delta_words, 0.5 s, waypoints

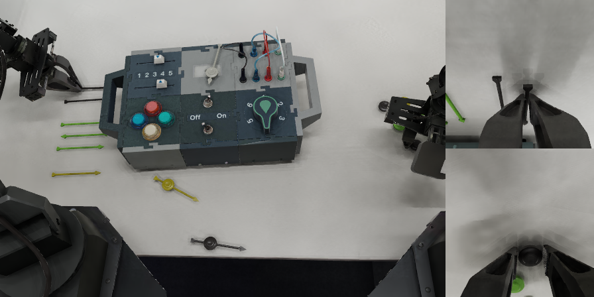R 296 692 332, 0 100 -1, -93 0 36, 23. L -369 692 495, 41 91 0, -2 1 100, 2. Camera 706, -8 90 44, 100 8 0

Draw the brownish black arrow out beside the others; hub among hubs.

R up 6 near 1 tipaway 0 open 11 L left 1 up 7 away 1 tipaway 0 open 13
